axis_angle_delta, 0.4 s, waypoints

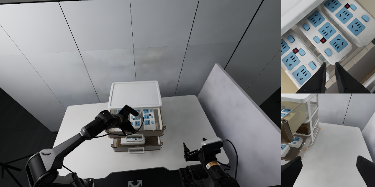R 108 -304 267, 89 5 -46, 11 -99 9, 100. L 249 23 266, 35 -33 -88, -68 -73 0, 16. Camera -118 -29 920, 67 -4 -74, -9 -100 -3

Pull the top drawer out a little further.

left position: 0.2 -0.6 0.5; rotation: -0.80 -0.59 0.01 1.2; gripper: 1.4
